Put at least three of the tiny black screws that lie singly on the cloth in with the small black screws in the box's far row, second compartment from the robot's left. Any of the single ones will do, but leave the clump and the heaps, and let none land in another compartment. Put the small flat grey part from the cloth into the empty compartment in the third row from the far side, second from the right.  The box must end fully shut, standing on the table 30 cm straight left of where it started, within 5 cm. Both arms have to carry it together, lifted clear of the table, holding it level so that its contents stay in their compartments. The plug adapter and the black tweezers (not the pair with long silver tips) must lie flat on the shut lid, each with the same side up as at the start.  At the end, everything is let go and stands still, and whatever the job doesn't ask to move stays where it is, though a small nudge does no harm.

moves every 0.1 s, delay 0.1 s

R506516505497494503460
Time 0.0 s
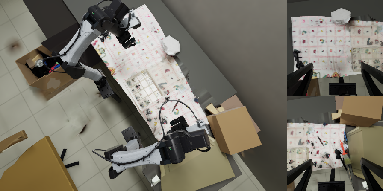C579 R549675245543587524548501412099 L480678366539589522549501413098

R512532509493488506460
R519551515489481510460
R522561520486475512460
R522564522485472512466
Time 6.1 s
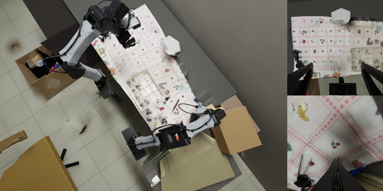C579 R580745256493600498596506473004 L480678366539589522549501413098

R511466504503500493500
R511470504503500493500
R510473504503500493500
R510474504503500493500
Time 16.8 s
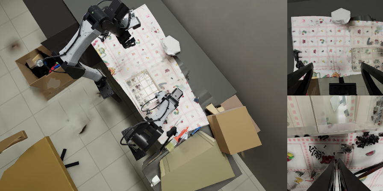C579 R533750278499600501588500547005 L480678366539589522549501413098

R499503499499500500495
R499503499
R499503499
R499494499
R499484499499500500508
R500472501
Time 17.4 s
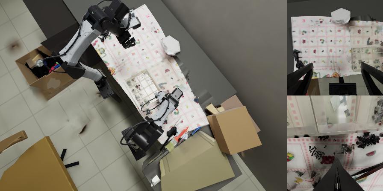C579 R531750277497600498588503547000 L480678366539589522549501413098

R505459506502500498500
R510455511505500495500
R511458512507500494500
R508469510506500495500
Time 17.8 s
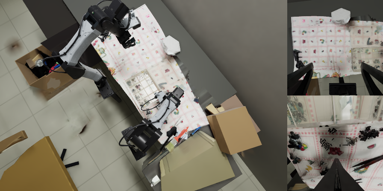C579 R531742277495600496588506547000 L480678366539589522549501413098

R507477508505500495500
R506481507504500496500
R506482507504500496500
R507483508505500496500
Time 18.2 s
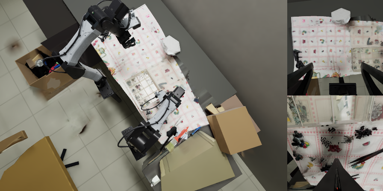C579 R531740277496600496588506547000 L480678366539589522549501413098

R507483508505500496500
R506483508505500496500
R506483508505500496500
R505486506504500496500
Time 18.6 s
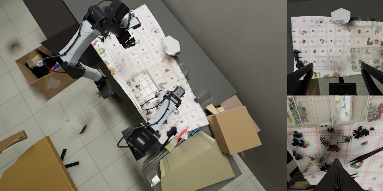C579 R532737278498600499588502547000 L480678366539589522549501413098

R503492503
R501497501
hold
hold
